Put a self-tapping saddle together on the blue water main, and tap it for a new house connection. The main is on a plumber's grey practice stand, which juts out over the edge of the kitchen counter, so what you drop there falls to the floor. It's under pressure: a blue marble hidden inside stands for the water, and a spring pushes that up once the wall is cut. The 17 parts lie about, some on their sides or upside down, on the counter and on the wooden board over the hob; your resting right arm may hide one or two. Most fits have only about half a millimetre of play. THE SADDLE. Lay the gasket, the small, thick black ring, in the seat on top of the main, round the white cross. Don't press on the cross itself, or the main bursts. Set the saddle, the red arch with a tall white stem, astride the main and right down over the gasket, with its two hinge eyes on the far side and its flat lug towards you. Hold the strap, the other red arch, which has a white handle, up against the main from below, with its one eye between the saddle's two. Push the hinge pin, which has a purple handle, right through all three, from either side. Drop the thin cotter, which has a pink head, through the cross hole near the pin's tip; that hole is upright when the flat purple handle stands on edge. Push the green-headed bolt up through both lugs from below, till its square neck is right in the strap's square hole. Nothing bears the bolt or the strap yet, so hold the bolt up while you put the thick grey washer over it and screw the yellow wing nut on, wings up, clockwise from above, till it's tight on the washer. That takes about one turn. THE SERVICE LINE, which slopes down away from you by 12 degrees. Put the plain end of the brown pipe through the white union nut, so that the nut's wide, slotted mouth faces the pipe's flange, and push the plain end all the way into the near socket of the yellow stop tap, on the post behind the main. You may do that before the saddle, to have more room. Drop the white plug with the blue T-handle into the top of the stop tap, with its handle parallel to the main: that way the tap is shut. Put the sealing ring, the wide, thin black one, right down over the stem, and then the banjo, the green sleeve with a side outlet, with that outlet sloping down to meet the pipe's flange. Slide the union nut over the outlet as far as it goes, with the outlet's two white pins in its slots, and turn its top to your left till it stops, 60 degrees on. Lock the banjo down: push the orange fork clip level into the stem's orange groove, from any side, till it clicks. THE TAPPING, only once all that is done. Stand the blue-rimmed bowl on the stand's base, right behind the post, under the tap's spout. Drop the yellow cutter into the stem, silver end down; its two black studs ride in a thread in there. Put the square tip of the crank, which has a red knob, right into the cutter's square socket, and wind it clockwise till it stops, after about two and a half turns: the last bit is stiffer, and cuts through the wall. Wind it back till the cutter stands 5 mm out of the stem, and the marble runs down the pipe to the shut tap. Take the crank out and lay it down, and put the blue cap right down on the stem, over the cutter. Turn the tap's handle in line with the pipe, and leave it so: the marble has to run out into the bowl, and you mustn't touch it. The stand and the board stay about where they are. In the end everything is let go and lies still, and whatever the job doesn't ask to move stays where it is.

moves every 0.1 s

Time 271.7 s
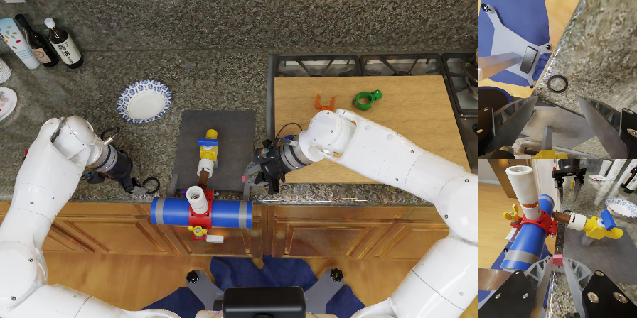C561 R490726361429570499494495600015e592648305 L414746372523597512454500589072e389665283

R468498493495506511490
R472499492495504510490
R477499493496503509490
R480499496497504508490
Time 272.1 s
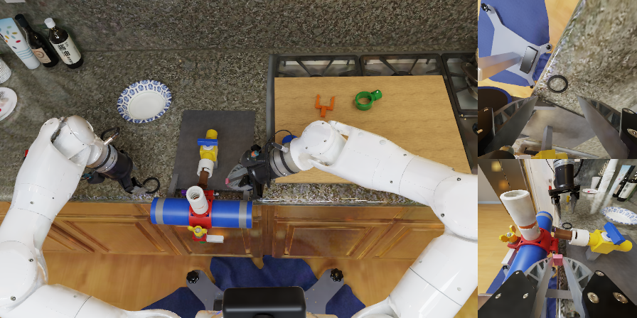C561 R479725358420560500500501600015e592652307 L414746372523597512454500589072e389665283

R482500495497503506490
R486500496497503505490
R488500497498502504490
R492500497499501503490
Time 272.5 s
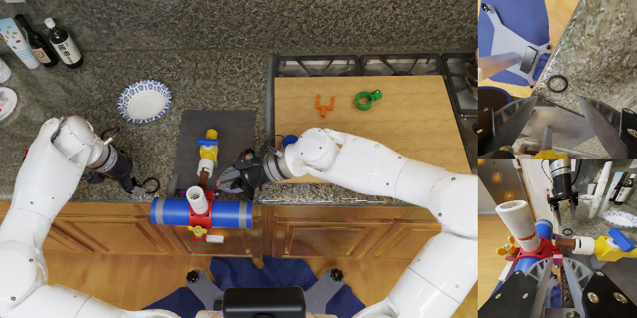C561 R473725357416554501504504600015e592655309 L414746372523597512454500589072e389665283

R494502498
R495505498499501502490
R495506498
R495507497498501502490
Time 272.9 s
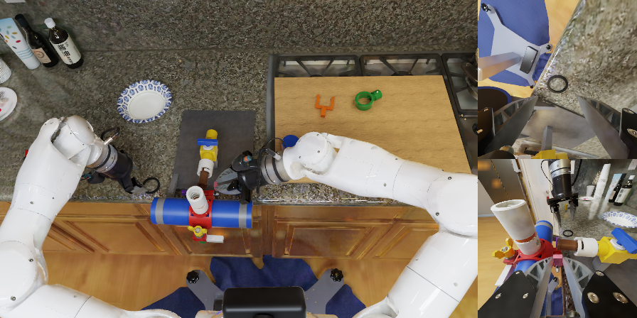C561 R471726357415552501505505600015e592656310 L414746372523597512454500589072e389665283

R495506498
R497504498
R499501499
hold
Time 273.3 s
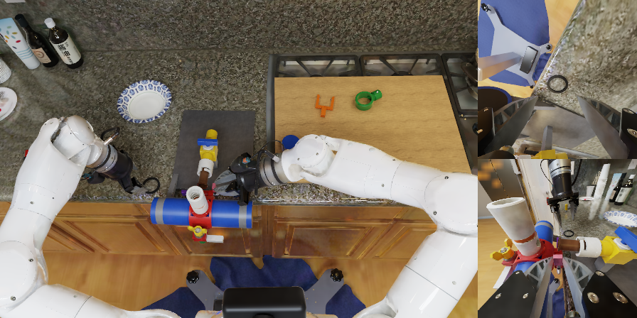C561 R470727356414551501505506600015e591657311 L414746372523597512454500589072e389665283

hold
R499500500
R498499500
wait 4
R501502500
R501504500500499501490
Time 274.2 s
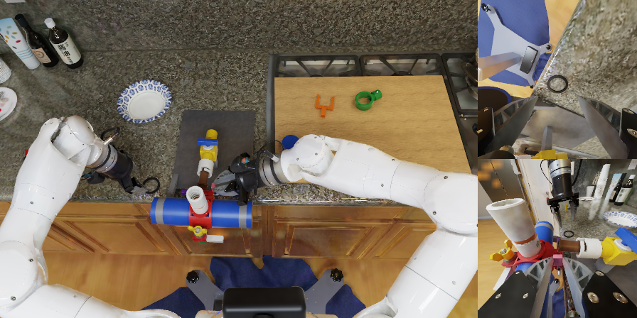C561 R470727356414551501505506600015e591657311 L414746372523597512454500589072e389665283

R501505500
R501506500
R501505500
R501505500
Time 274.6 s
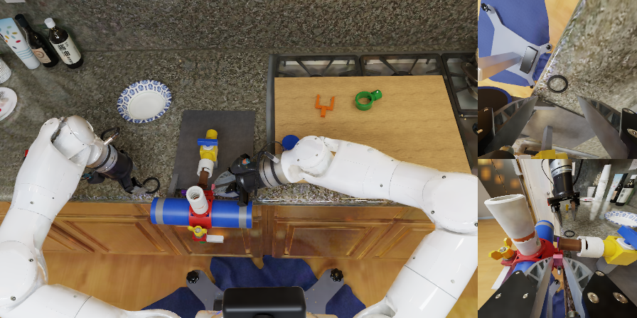C561 R470729356414550500504506600015e591658311 L414746372523597512454500589072e389665283

R501506500
R501506500
R501504500
R501502500
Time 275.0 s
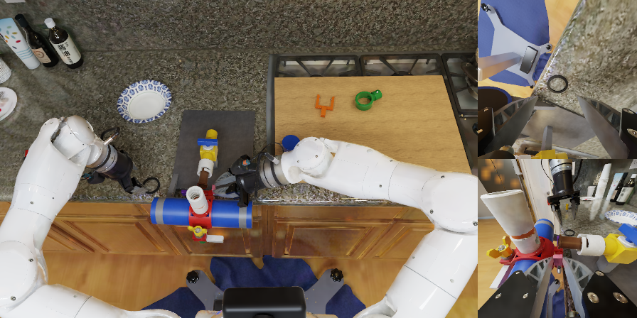C561 R470730356414551500504506600015e591658311 L414746372523597512454500589072e389665283

R501502500
R501502500
R501502500
R501502500
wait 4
R500502500
R500504500
R500505500
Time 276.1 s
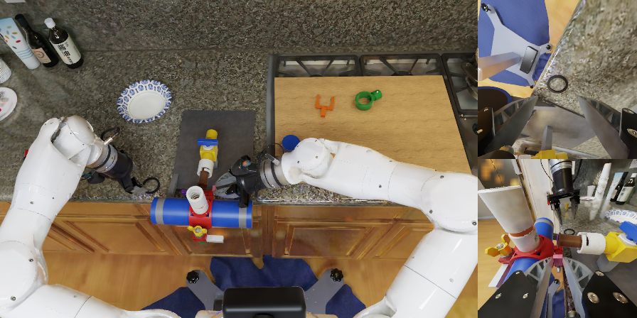C561 R470731356414550501504506600015e591659312 L414746372523597512454500589072e389665283

R500505500
R500503500
hold
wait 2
R500500500500500500514
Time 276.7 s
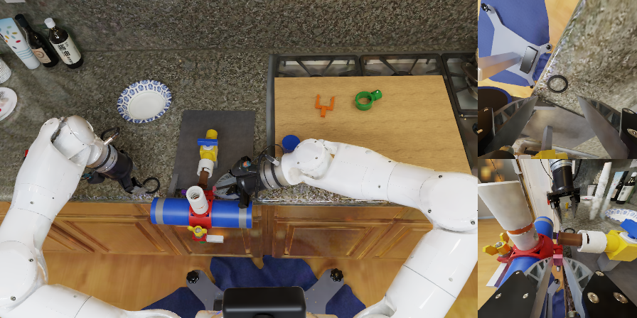C561 R470732356414551500504506600016e590659312 L414746372523597512454500589072e389665283

R500500500500500500508
R500500500500500500506
hold
hold
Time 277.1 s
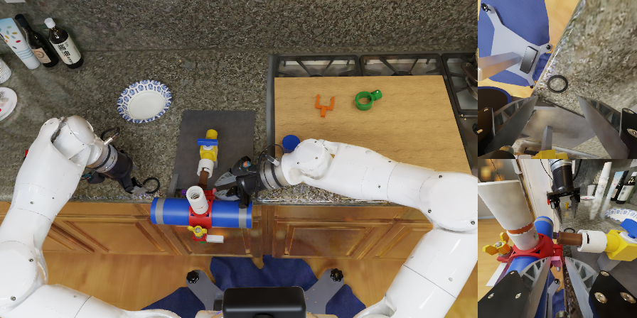C561 R470732356414551500504506600023e591659312 L414746372523597512454500589072e389665283

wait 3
R505497500
R509494499
R520487500
R528483500
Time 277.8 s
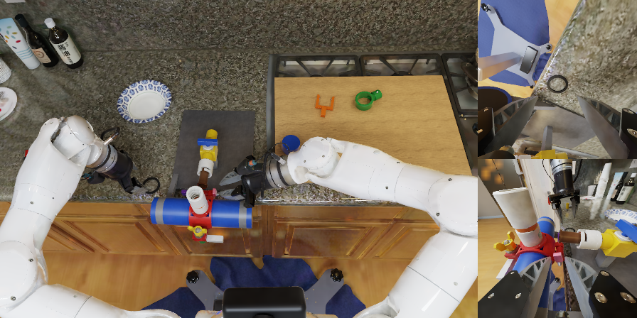C561 R475729355414551500504506600023e594658309 L414746372523597512454500589072e389665283

R520488502
R507496501
hold
hold
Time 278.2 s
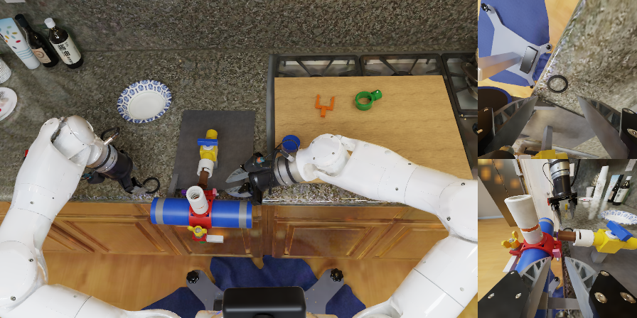C561 R478727356414551501504506600023e596657307 L414746372523597512454500589072e389665283

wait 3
L501511501
L502519502
L503518500
L503514500
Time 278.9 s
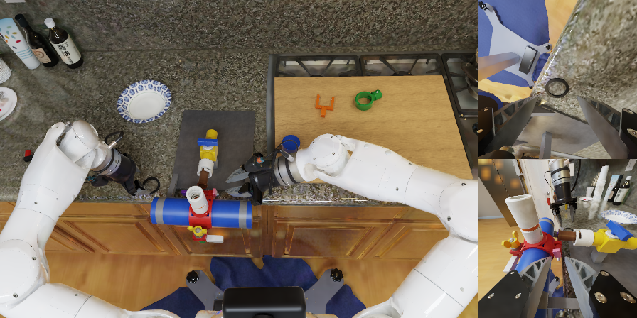C561 R478727356414551501504506600023e597657307 L414752372523597512453500588072e389666284

L503513500
L503512500
L502509501
L502506501
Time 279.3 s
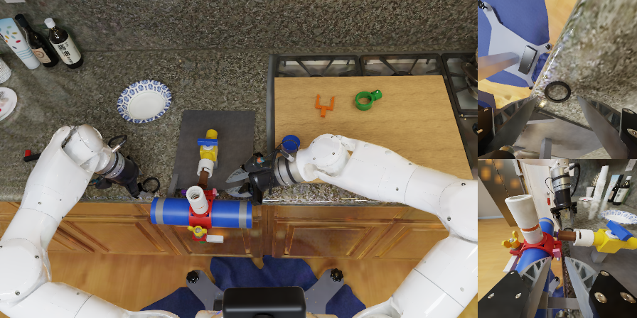C561 R479727356414551501504506600023e597657307 L415756372523597512453500589072e389667285

L502505501
L502506501
L503507501e503498505
L503507501e503498505
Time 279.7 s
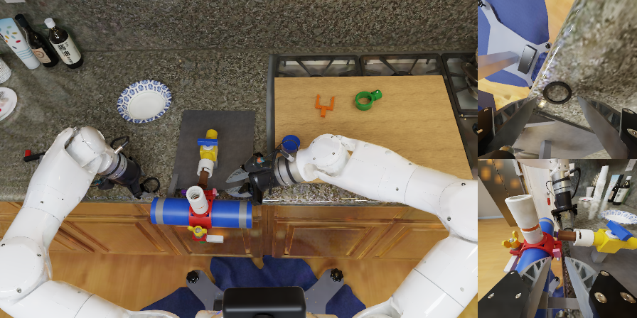C561 R479727356414551501504506600023e597657307 L416758373523596512453500589072e390667285

L500504500
hold
hold
hold
L500501499499500500460
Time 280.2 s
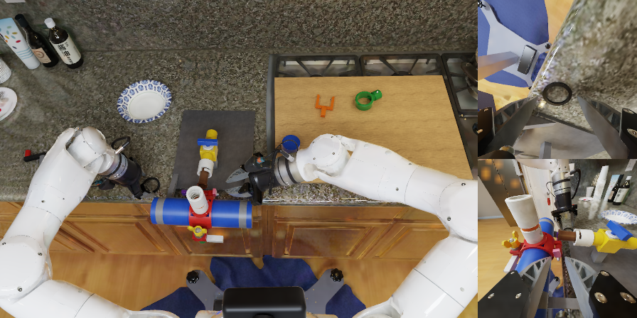C561 R479727356414551500504506600023e597657307 L416759373523597512454500589065e390667286

L500501499499500500460
L500501500499500500460
L500501500500500500460
L499501499500500500460
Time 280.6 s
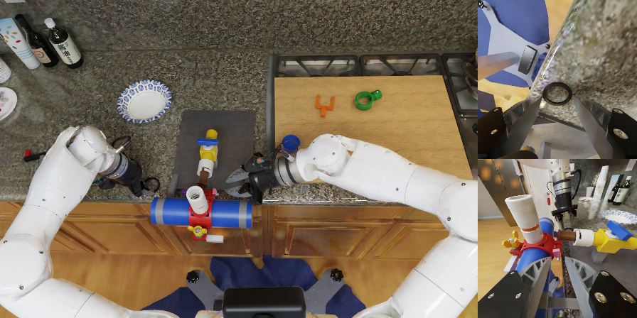C561 R479727356414551500504506600023e597657307 L416759373523597512454500589055e390667286

L499501499500500500460
hold
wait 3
R513501509500507499540 L500492499
R525501518500513498540 L500483499
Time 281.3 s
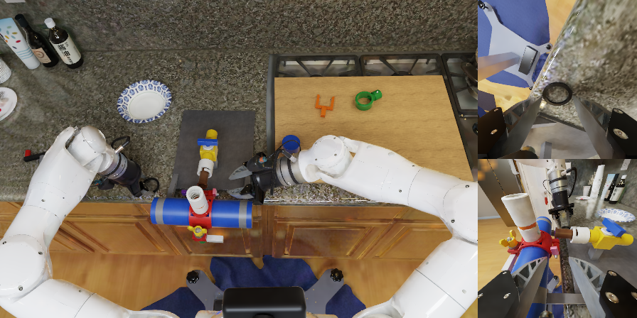C561 R482728358415552506510506599046e599657305 L416757372523597511454501589055e390666286

R526500518500513498535 L501480501
R525500518500513499516 L503479500
R528501520500514499506 L505476499
R526501518500512498500 L505478499
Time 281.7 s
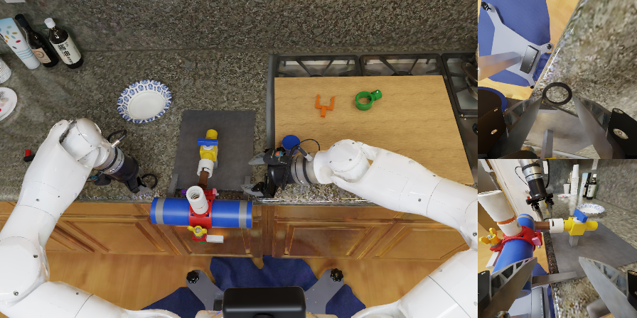C561 R493728366419554521529506596071e605658298 L417749372523597511453501589055e390664284

R525500517500513498500 L506476498
R528501520501514499500 L509472496
R526501517500512499500 L509474497
R526501517500513498500 L510474496
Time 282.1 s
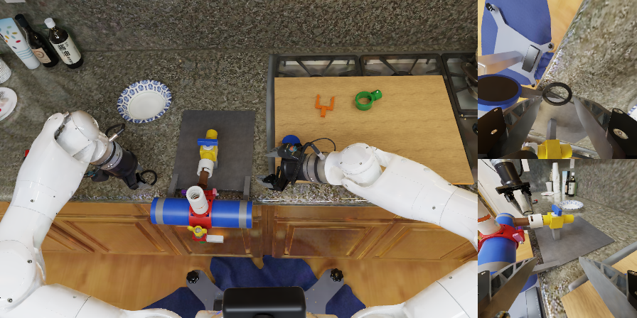C561 R503729373425556536546504589071e609658293 L419740370523597511453501588055e390661282

R527500520500515498500 L511470494e503483494
R525501517500513499500 L511472495e504482494
R525501517500512499500 L508474494
R529502519500514498500 L510472492500501500490
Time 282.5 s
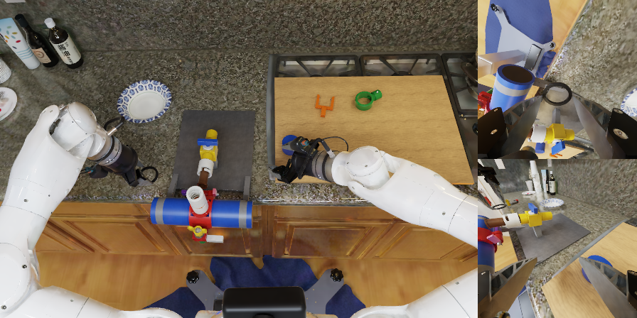C561 R514729381435558550562503578071e612659289 L423729367523597511454501589055e392655280

R526501518500512498500 L511473495
R525501517500512499500 L512474494
R529501520501515498500 L513471492e508478493
R526502517500513498500 L512473494e510476493
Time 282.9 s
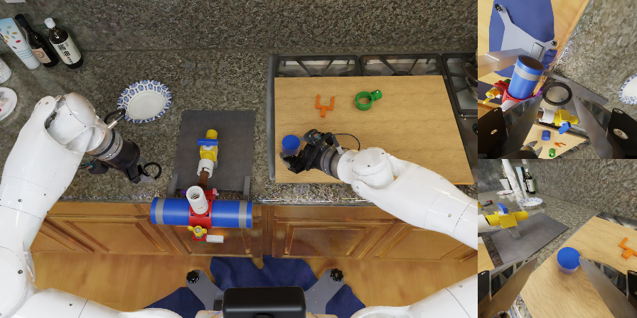C561 R525730389448559561576501565071e613660287 L429718364524596511455501589055e393650278

R524501516500512498500 L508476493
R529501520500514498500 L511476491
R526501518500512498500 L513476492
R525501518500512498500 L515476491e512478491
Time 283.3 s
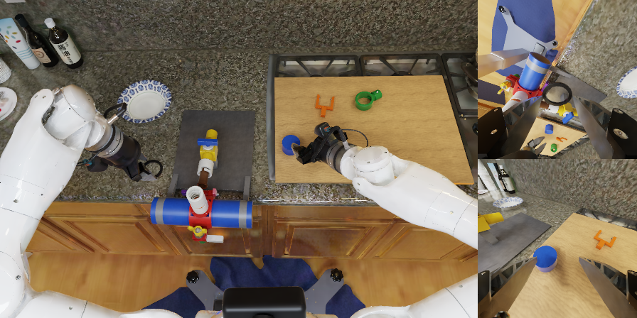C561 R536731396461561569587499550071e613660287 L433709361524596511454501589055e396644276

R528502520500514498500 L518474490e515474489
R525501518501513498500 L511479491
R524501518501512498500 L513483489
R527501520500514498500 L519481486
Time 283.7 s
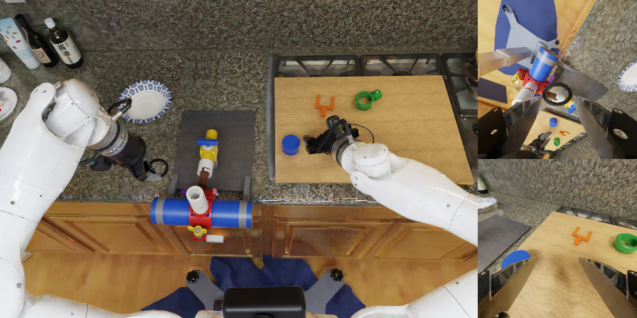C561 R547732403477561576595496532071e612659290 L439700357523597511454501589055e400637272

R525500518500512498500 L518482488501501500490e514480488
R524500518501512498500 L520488488e515480486
R528501521501514498500 L516495486
R524501518500512498500 L517497486
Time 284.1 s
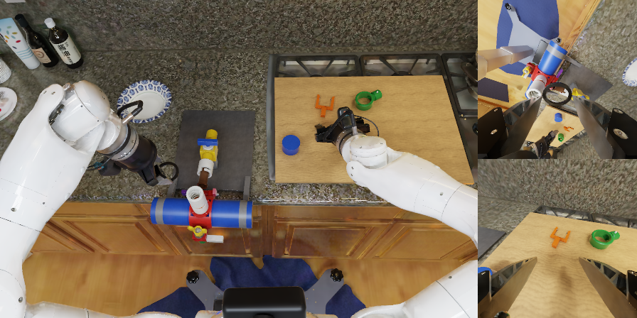C561 R558732411493561579599493514071e608658294 L447696351524596512454500589055e404631267

R524500518500512498500 L520500486
R527500520500514498500 L523504485501501501490e510488487
R524501518500513498500 L521505486e513485487
R524500519501512498500 L514509487
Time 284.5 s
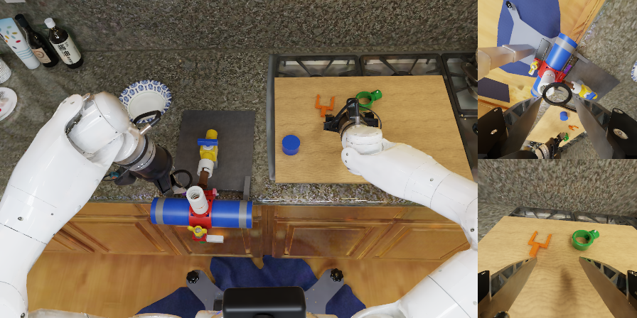C561 R569733418509562578599491496071e604657299 L455698346523597512455499589055e407627263

R525501519501513498500 L514511488
R524501517500512498500 L515510488e508493492
R511500510500506499500 L510505493e513488491
R510499509501505499500 L502505497
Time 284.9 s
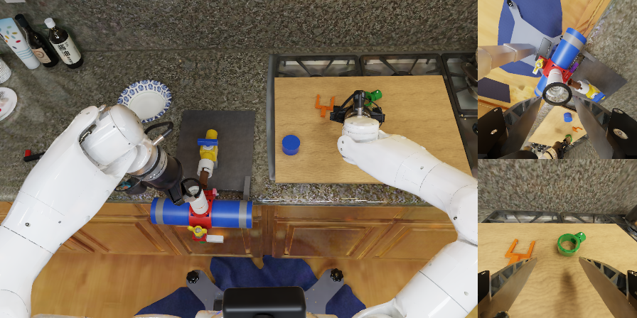C561 R577733423521561576598488483071e599658304 L460701343523597512455499589055e410625260

R511500509500506499500 L502505499
R511500509500506499500 L503504498e510492495
R508500508500505500500 L503503498e514490494
R507501506500504500500 L499503499
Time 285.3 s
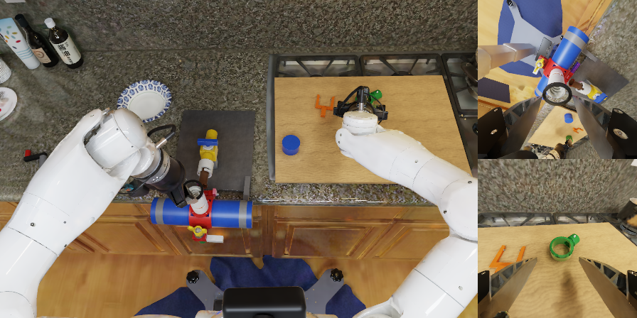C561 R581733426527561575596488475071e597658307 L461703342523597512455499589055e413623259

R506500506501504499500 L500503499
R505500505501504499500 L502502499
R504500505500503500500 L503501499e512492496
R505499505500503500500 L502501499e514491495
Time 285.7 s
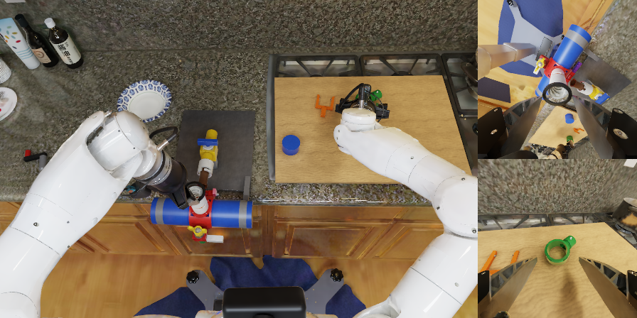C561 R584733428531560573595487471071e595659309 L462704342523597512455500589055e414622258

R504499504 L499501500
hold
hold
hold
hold
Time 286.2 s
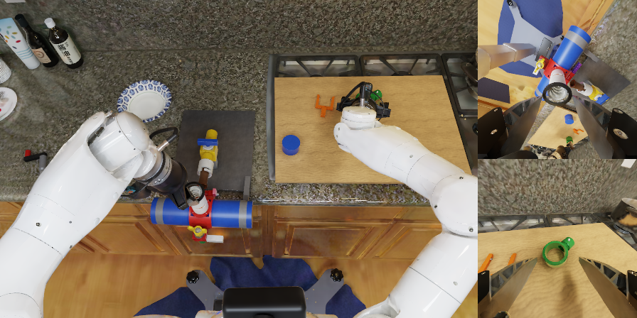C561 R584733429532560573594487469071e594659309 L461704342523597512455499589055e416621258

hold
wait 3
L501501500500501500490
L502502501
L501505501
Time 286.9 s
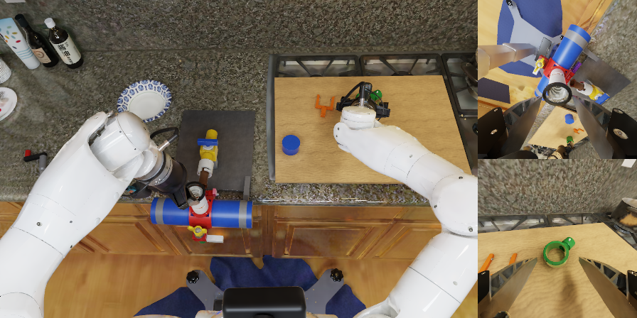C561 R584733429532560573594487470071e594659309 L462705342523597512456499590055e416620258

L501507500
L501505499e505497497
L500506499e506496497
L498507500
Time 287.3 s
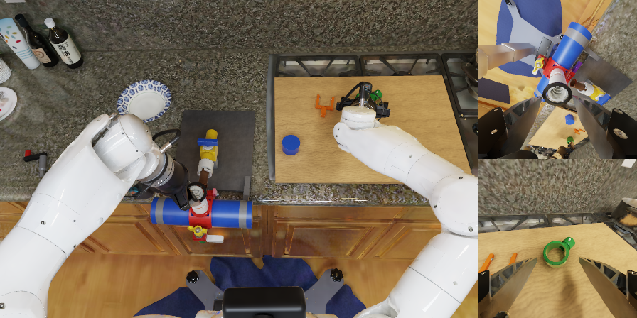C561 R584733429532560573594487470071e594659309 L462706342523596513456499590055e417620258

L498506499
L498506498
L498505498
L498505498
L498505498
L499505498
L499505498
L498505498
L498505498
L498505498
L498504498
L498504498
L498505498
L499505498
L499503498
L499501499
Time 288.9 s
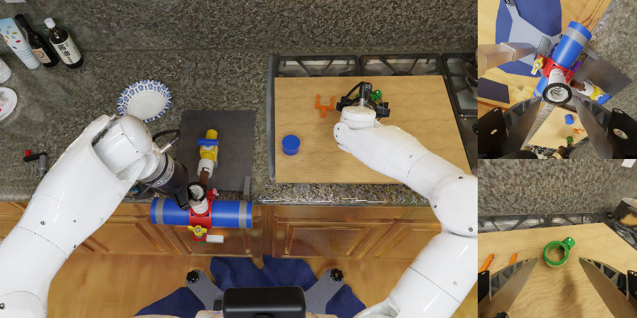C561 R584733429532560573594487469071e594659309 L462706343523596513456498590055e417620258

L500502498
L500502498
L500501497
L500501496
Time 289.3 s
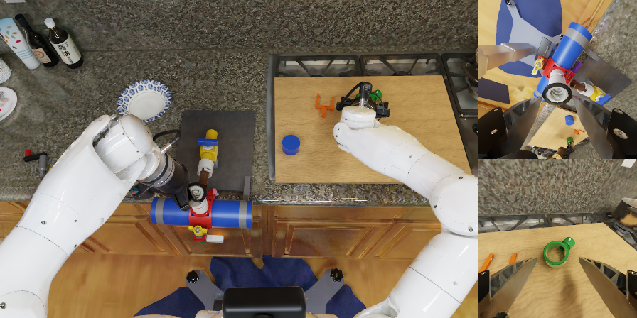C561 R584733429532560573594487469071e594659309 L462707342523597513456499590055e418620258

L498502496
L497502497e503498495
L498502498e504497497
L497502500
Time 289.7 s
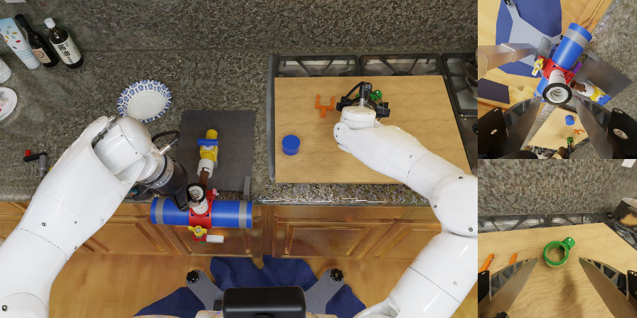C561 R584733429532560573594487469071e594659309 L462707342523596513456498590055e419619257

L499501501
L500501501
L501501501
L502501500
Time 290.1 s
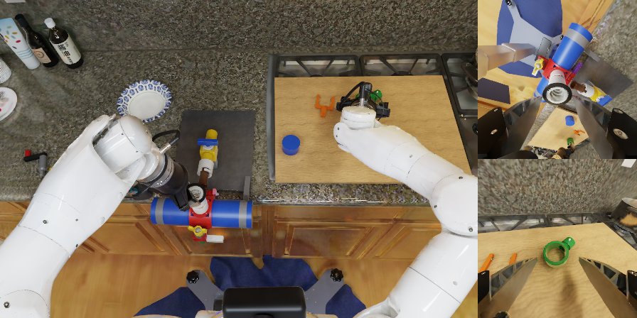C561 R584733429532560573594487469071e594659309 L462707342523597512456499590055e419619258

L502501498
L501501497
L500500496
L499500496
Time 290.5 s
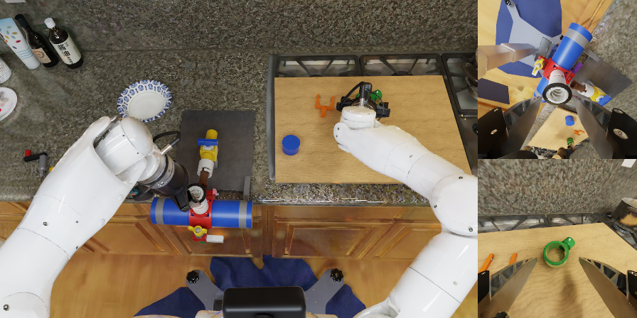C561 R584733429532560573594487469071e594659309 L462707342523597513456498590055e419619257

L499501498
L500503501
L500503501
hold
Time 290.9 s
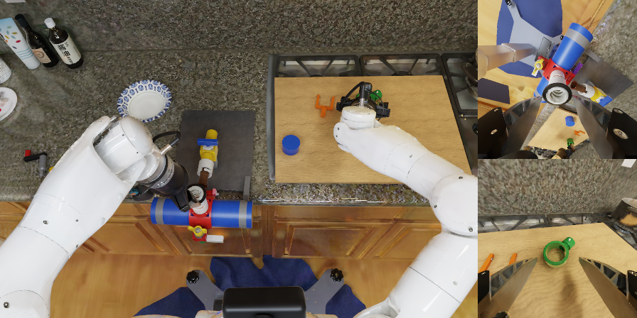C561 R584733429532560573594487469071e594659309 L462708342523597512456499590055e418619258

hold
hold
L501502500502500496490
L501504500504501493490
L500507498502500495490
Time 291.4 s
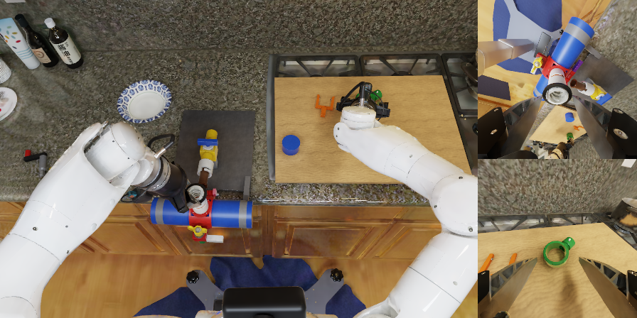C561 R584733429532560573594487469071e594659309 L462709342528595515456499590056e415621256

L499508498
L500506499
L500504499
L500502499
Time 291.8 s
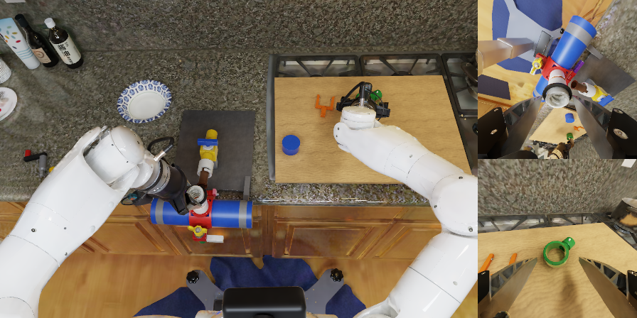C561 R584733429532560573594487469071e594659309 L462710342529595516456499590055e414622256

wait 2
L500508499
L500515499
L500519499
L500519499
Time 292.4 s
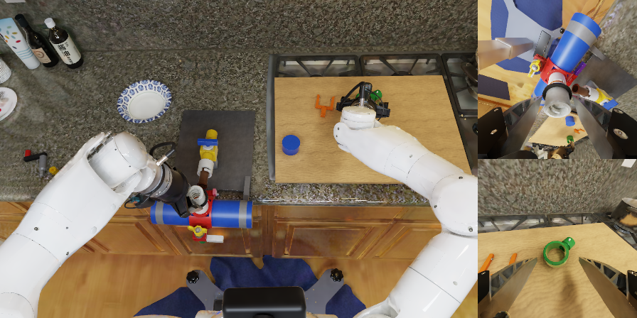C561 R584733429532560573594487469071e594659309 L462716342529594516456499590056e412623257

L500517499
L500514499
L500512499
L500507499
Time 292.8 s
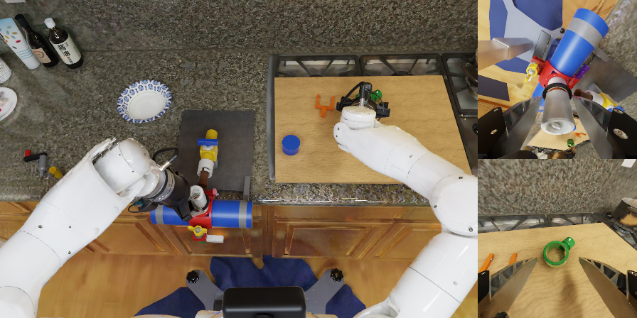C561 R584733429532560573594487469071e594659309 L462721342529595516456499590056e411624259

L500506499
L500507499
L500508499
L500508499
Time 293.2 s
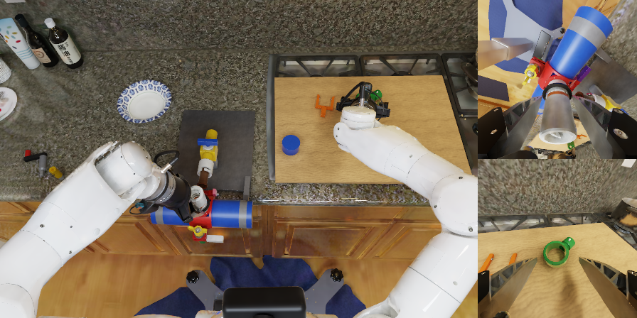C561 R584733429532560573594487469071e594659309 L462723342529595516456499590056e411624260

L500507499
L500504499
L500502499
hold
hold
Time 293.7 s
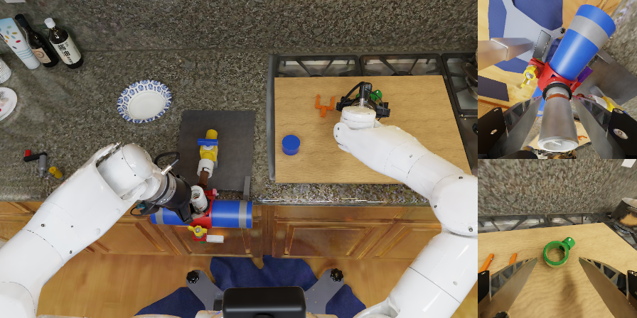C561 R584733429532560573594487469071e594659309 L462725342529595516456499590056e410625260

L500501500500500500514
L500501500500500500509
L500500499500500500507
hold
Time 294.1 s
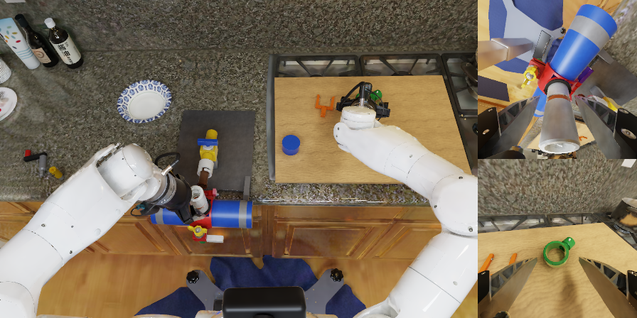C561 R584733429532560573594487469071e594659309 L462725342529595515456499590065e410625260

hold
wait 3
L498495500
L497490499
L493478498
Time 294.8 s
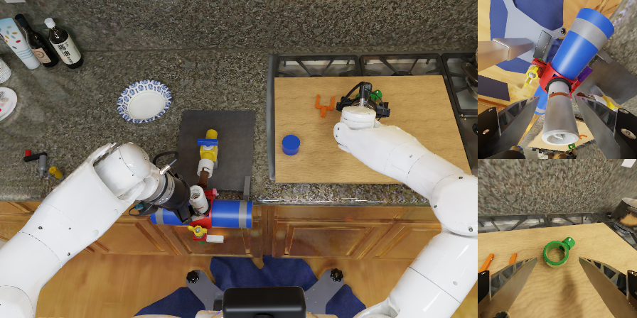C561 R584733429532560573594487469071e594659309 L461722341529594515456499590065e410624259

L490469497
L492479501
L496493502
hold
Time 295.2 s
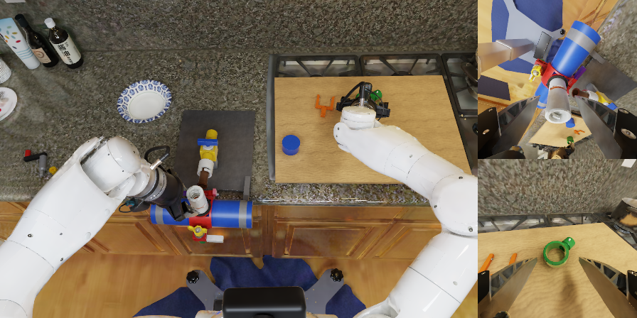C561 R584733429532560573594487469071e594659310 L459716341529594516456499590064e411624255

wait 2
R501508504
R503513508
R503513508
R503510507
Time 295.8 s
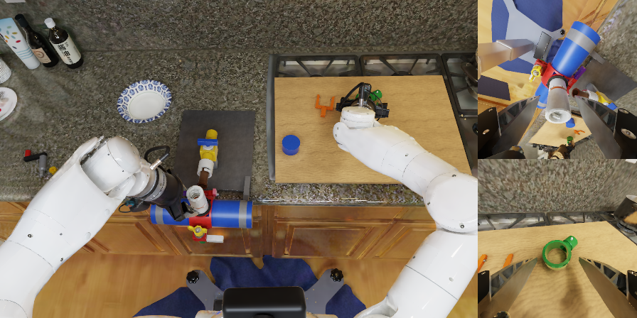C561 R585737431532560573594487469071e593662311 L459715341529594516456499590064e411624255

R502509506
R502508506
R503506505
R503505505
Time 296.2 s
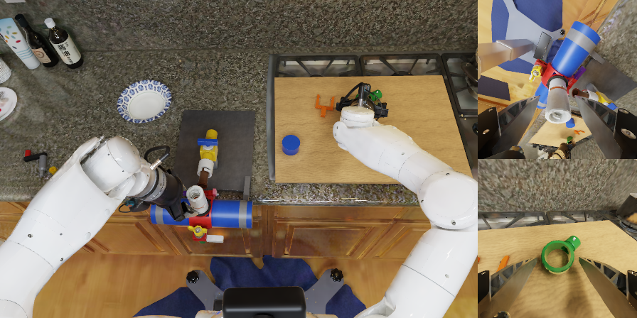C561 R586740433532560573594487469071e591663313 L459715341529594516456499590064e411624255

R503506505
R502506506
R502504504
R501502502
